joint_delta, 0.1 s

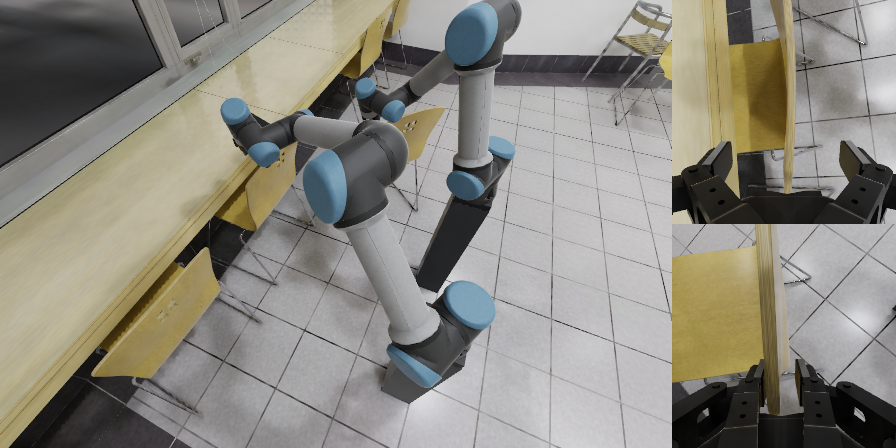R joints -201 -71 124 -146 -114 117, 468 -447 50, -10 -40 -91, -67 71 -23, 23. L joints -206 -47 70 -131 -103 69, 774 7 151, 19 -34 -92, -97 9 -23, 85. Camera 171 672 887, 24 -55 -80, -92 -40 0

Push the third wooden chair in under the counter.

R507484524494491489501 L500500500500500500499
